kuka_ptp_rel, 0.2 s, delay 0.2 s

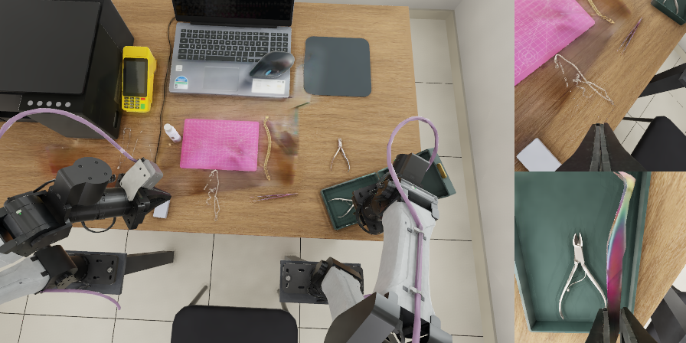R joints -27 74 41 -55 2 41, 172 -405 74, 2 -6 -100, -93 -37 0, 7. L joints -45 60 41 -29 18 -11, 172 67 169, 23 -66 -72, -70 -62 35, 0. Camera 89 -142 808, 23 1 -97, 4 -100 0

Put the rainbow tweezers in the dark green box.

R: PTP_REL {A1 -0.18, A2 0.14, A3 0.18, A4 -0.09, A5 -0.04, A6 -0.29}
R: GRIP(1.4)
